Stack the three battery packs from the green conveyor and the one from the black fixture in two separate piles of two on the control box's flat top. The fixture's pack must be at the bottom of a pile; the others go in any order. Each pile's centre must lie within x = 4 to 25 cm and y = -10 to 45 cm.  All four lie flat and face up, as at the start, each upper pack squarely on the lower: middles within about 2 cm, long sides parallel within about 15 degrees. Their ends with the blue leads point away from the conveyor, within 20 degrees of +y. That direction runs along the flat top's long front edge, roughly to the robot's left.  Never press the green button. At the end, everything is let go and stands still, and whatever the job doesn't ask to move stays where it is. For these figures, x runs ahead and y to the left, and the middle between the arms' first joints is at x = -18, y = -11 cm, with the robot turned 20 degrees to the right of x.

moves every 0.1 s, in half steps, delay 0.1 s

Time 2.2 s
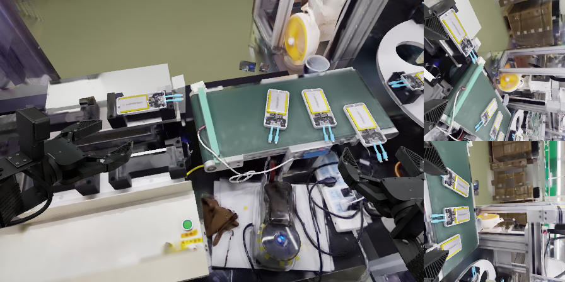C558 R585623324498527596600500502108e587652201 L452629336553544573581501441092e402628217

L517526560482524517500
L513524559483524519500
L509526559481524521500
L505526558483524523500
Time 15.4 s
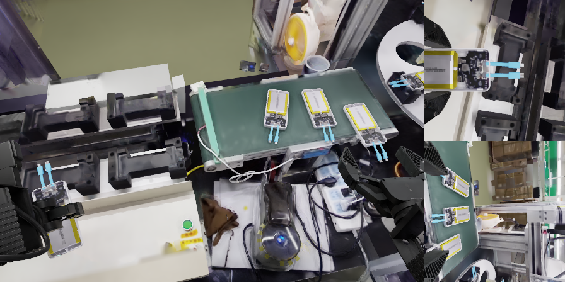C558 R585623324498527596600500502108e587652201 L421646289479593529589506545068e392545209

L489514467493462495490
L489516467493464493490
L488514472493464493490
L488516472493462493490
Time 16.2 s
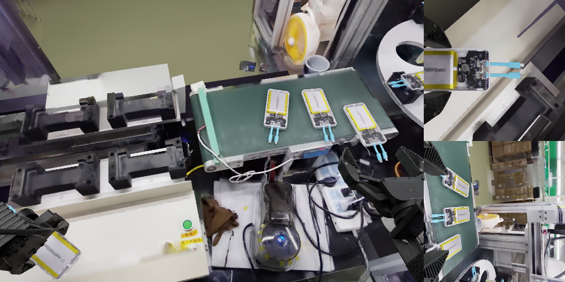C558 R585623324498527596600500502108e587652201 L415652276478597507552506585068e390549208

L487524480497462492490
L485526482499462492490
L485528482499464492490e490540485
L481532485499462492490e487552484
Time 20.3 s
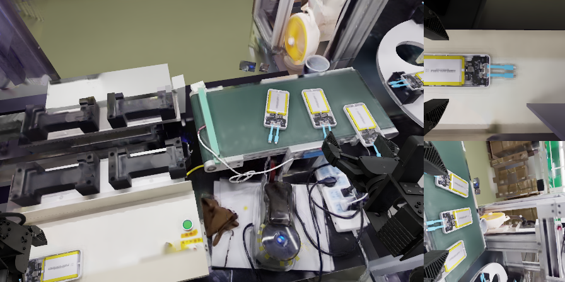C558 R581632339502532595599510495108e583652213 L404672269492599494480504598091e386579201

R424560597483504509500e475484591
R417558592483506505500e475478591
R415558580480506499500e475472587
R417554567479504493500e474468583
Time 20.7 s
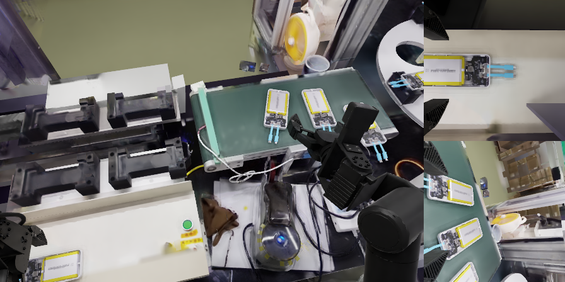C558 R568646358506545589598513487108e579648229 L404672269492599494480504598091e386579201

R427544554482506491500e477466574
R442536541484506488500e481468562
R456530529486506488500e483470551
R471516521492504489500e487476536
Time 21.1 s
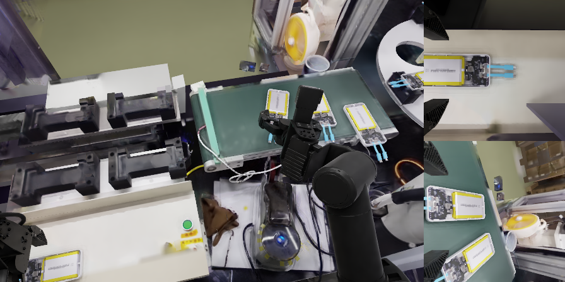C558 R556656367514556582598504480108e574642243 L404672269492599494480504598091e386579201

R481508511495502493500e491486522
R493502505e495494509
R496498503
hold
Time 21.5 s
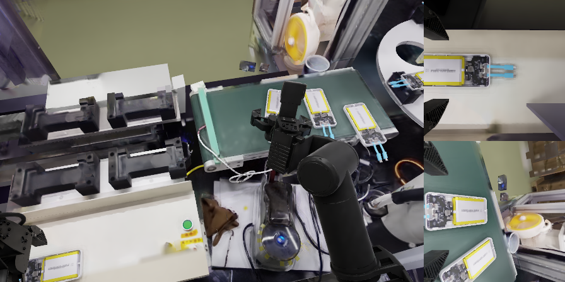C558 R553657369518558580598500479108e573639248 L404672269492599494480504598091e386579201

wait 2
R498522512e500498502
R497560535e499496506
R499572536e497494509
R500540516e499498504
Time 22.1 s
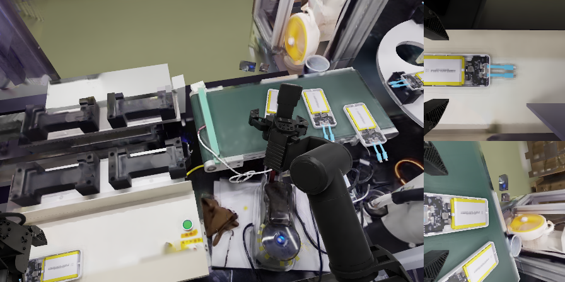C558 R552664374518557580598500478108e573639248 L404672269492599494480504598091e386579201

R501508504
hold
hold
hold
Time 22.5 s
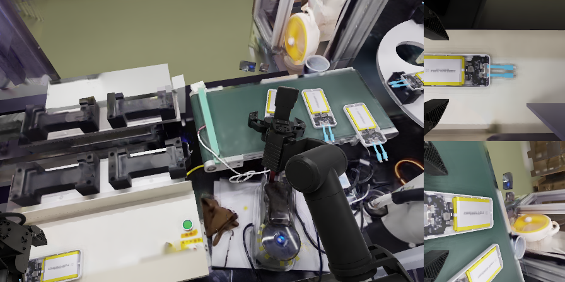C558 R552667375518558580598500478108e573638249 L404672269492599494480504598091e386579201

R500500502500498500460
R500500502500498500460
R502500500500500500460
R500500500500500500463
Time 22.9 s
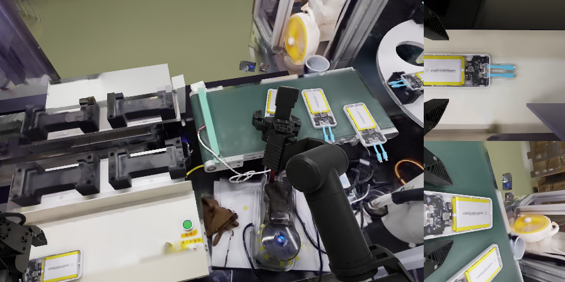C558 R552667375517558580598500479078e573638249 L404672269492599494480504598091e386579201

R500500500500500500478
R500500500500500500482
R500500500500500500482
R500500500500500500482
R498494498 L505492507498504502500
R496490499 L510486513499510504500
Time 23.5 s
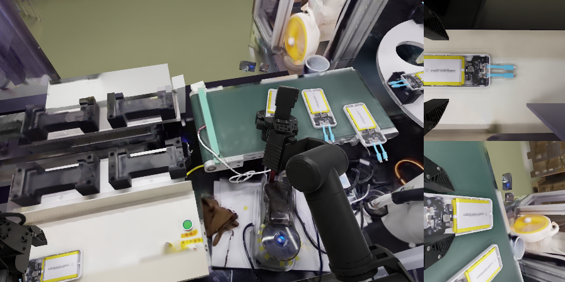C558 R552667375517558580598500479068e573638249 L404672269492599494480505598091e386579202

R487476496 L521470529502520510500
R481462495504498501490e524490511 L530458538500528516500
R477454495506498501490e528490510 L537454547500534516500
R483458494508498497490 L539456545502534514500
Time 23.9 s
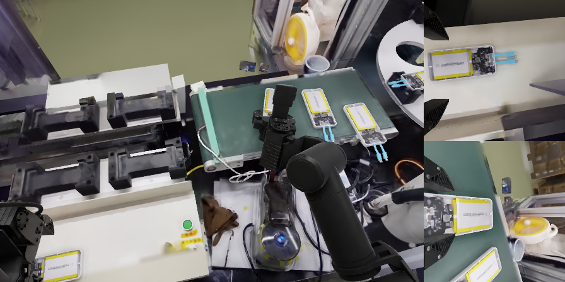C558 R549664373517558580598500479068e575638250 L409665275482598495496504600091e384578209

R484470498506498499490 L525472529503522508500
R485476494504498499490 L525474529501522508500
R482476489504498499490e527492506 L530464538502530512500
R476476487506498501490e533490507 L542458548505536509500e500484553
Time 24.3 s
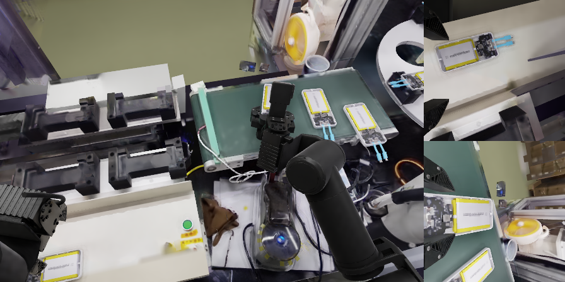C558 R546658372516555582598500481068e576637250 L414658282474597500515504599091e383577218

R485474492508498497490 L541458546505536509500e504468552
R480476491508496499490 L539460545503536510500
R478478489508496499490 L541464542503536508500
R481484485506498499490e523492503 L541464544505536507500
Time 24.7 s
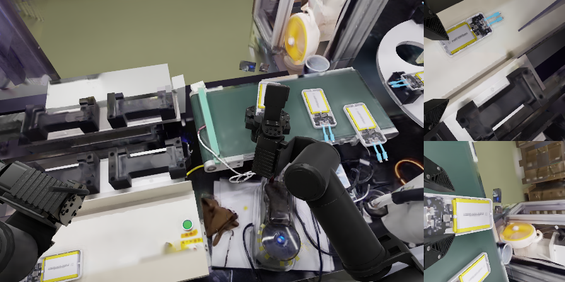C558 R542654370515552584598500483068e580636251 L422650291469594511540502592091e384573228

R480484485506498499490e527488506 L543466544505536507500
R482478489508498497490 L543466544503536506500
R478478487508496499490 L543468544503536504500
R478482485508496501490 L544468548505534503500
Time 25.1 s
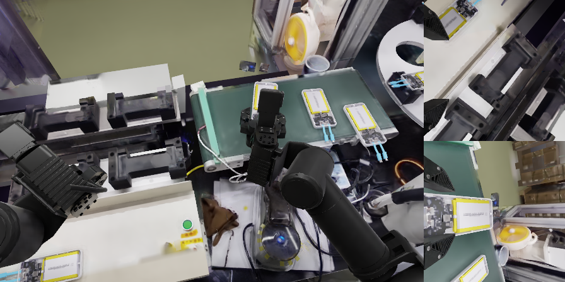C558 R538652367514548586599499484068e584635251 L431642300469592523563502578091e385570235

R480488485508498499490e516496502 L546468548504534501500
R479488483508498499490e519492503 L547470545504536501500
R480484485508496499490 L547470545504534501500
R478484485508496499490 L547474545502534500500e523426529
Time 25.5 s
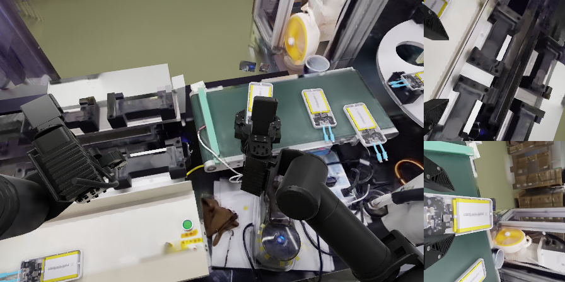C558 R534650363513544589599500486068e586635250 L441636310475591533581501558091e387569240

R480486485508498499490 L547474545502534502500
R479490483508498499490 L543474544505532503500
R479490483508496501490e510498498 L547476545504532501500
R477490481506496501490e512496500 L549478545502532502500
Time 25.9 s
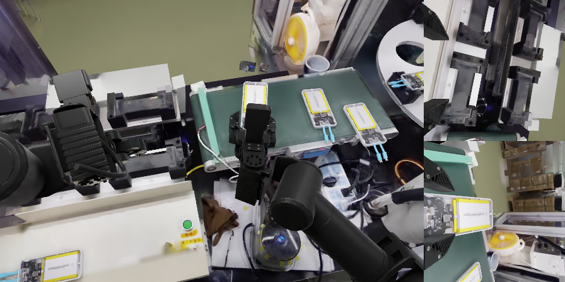C558 R530648360511539591599500488068e586636249 L451631319484590541593500536091e392555246

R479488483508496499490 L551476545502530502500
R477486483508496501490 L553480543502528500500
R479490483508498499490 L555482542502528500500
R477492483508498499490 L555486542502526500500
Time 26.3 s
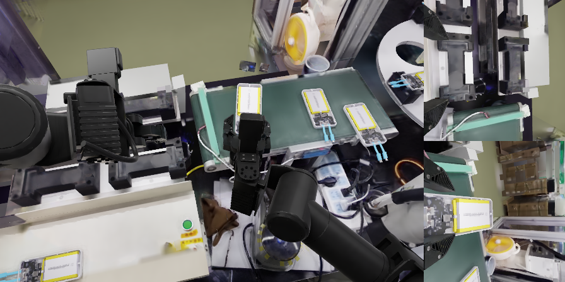C558 R526646357510534593600499490068e587637248 L462626328493589545599500514091e399545253

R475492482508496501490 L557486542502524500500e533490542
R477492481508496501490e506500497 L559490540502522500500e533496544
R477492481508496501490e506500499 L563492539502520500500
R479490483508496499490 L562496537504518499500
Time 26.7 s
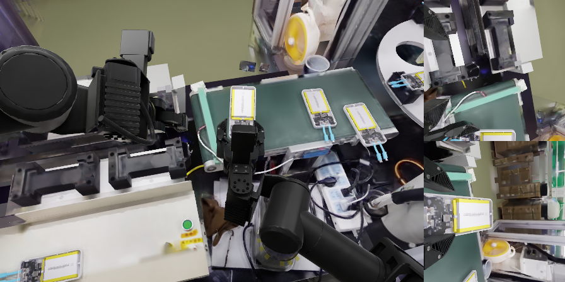C558 R522645353508529595600500492068e587638247 L474624336501589546600500497091e407541261

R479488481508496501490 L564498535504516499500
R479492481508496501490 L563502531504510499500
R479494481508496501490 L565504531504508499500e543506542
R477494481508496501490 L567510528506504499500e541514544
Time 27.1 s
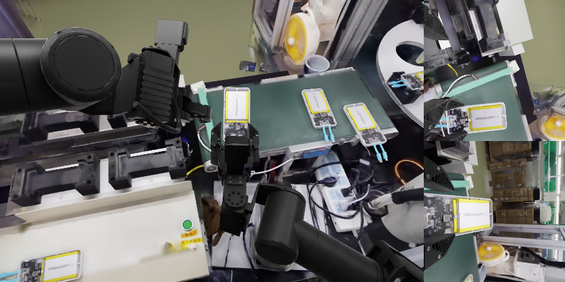C558 R518644350505524597600500495068e587638246 L487624343506587548599501487091e417538268

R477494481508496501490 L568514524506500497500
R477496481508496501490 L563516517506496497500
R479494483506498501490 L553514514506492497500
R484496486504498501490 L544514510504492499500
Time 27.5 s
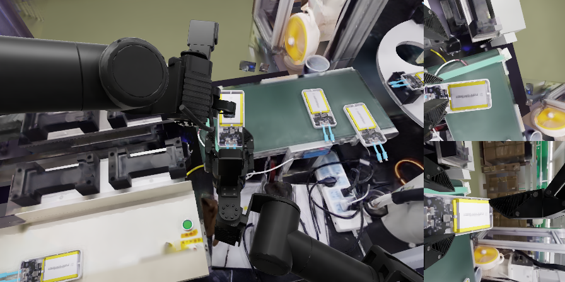C558 R514643346503519598600499497068e586639244 L499626347506585553599500488091e425540276

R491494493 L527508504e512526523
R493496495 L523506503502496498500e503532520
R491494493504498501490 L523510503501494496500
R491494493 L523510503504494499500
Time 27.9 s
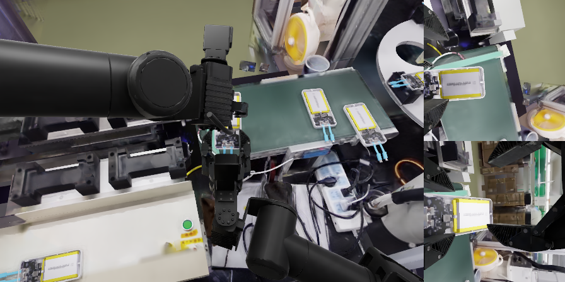C558 R512643345503517599600500497068e586640244 L504628349504584555600500493091e430543281

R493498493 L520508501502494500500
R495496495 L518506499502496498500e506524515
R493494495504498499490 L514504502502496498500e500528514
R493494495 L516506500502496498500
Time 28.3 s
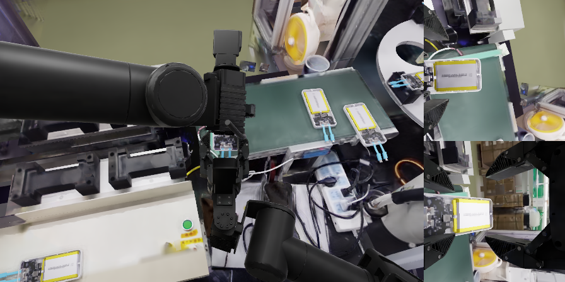C558 R511643344502516599600500498068e585640244 L508630349501582557600501496091e433546283

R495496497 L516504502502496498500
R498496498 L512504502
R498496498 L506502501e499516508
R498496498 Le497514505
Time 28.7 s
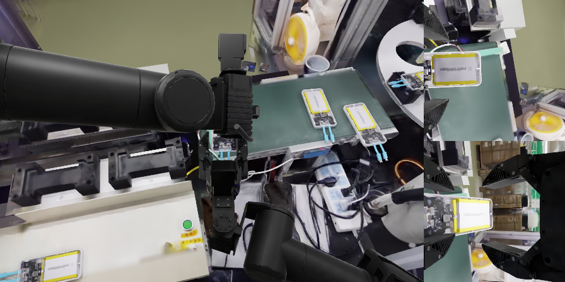C558 R510643343501515599600499499068e585640243 L510631349501582557600501498091e434548285

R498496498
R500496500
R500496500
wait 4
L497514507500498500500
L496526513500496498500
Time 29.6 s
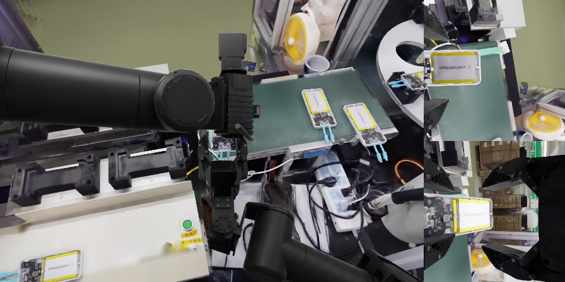C558 R510642343501514599600499499068e585640243 L510631349501582557600500498091e433550285

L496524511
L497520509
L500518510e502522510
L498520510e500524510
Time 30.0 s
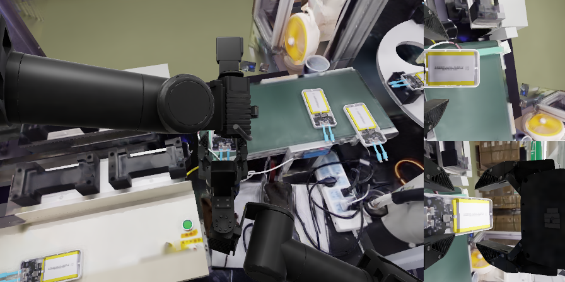C558 R510642343501514599600499499068e585640243 L510635352501582557600499500091e434552287

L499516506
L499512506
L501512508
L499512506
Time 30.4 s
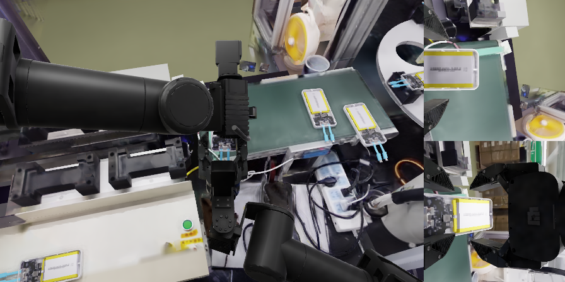C558 R510642343501514599600499499068e585640243 L510638353501582557600498500091e434555288

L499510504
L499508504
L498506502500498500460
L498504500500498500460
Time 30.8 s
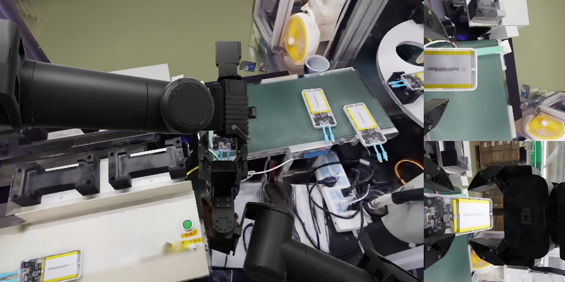C558 R510642343501514599600499499068e585640243 L510639354501582557600498500088e434556288

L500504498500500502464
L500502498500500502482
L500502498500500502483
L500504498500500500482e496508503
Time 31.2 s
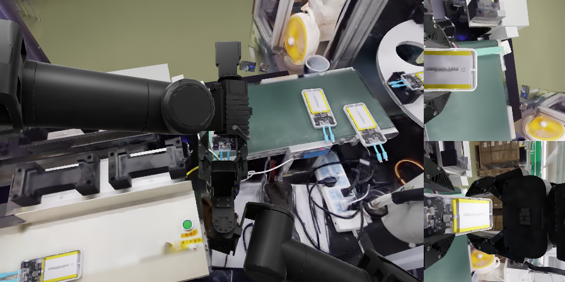C558 R510642343501514599600500499068e585640243 L510639355501582557600498501068e435556288

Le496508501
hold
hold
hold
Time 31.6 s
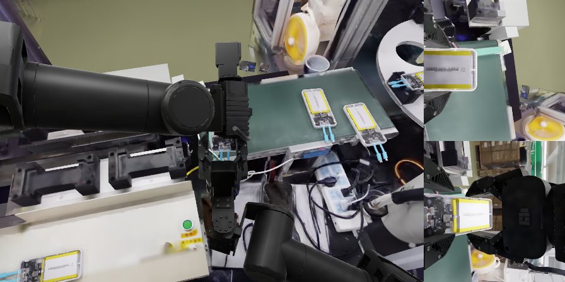C558 R510642343501515599600499499068e585640243 L510639355501582557600498501068e434557288

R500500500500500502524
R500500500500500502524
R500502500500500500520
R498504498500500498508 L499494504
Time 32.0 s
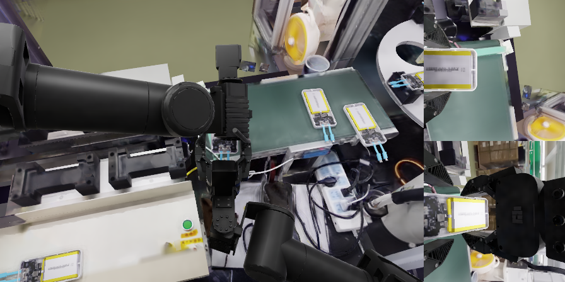C558 R510642343501514599600500499086e585640243 L510640354501582557600499501068e434557289

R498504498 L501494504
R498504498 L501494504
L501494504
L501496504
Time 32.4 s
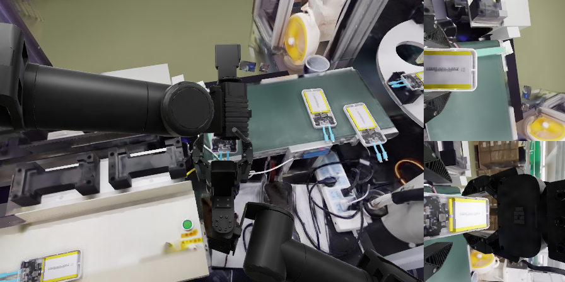C558 R510642343501514599600500499091e585640243 L509640354501582557600499501068e434557288

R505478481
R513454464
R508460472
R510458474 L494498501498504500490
